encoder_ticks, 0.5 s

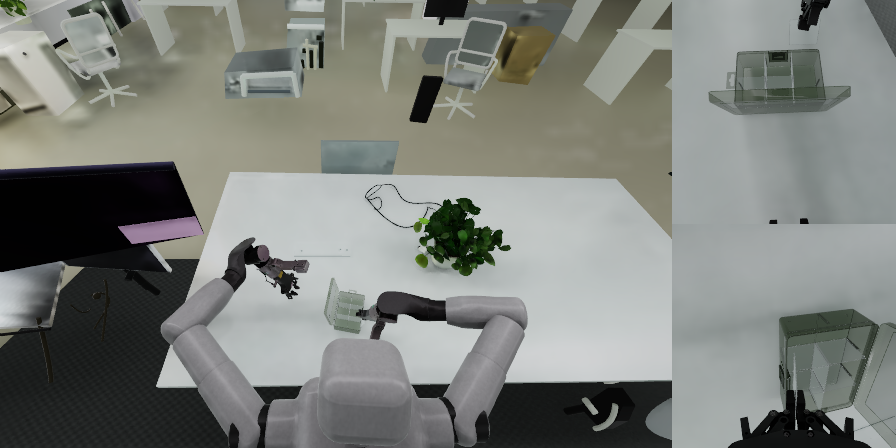R joints 96 43 -117 -117 -18 3 52, 368 -88 108, 25 20 -95, 20 95 25, 1. L joints -94 45 112 -69 -41 1 -70, 473 188 154, -10 -47 -87, -98 21 0, 21. Camera -60 59 1201, 64 -4 -77, -3 -100 2
3135,2533,714,715,1841,2088,2640,1,981,2565,3326,1261,1585,2061,1256,21

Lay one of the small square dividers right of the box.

3104,2802,642,675,1684,1949,2384,0,981,2565,3326,1261,1585,2061,1256,20
